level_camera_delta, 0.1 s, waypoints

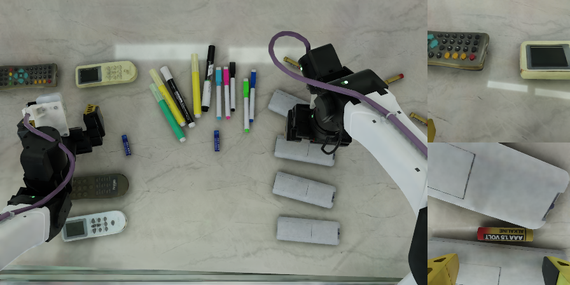R 183 808 178, -2 100 0, 100 2 -8, 58. L -307 797 218, -17 53 83, 98 4 17, 93. Camera 847, -1 98 20, 100 1 0

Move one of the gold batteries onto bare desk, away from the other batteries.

R502518505498501497500 L500500500
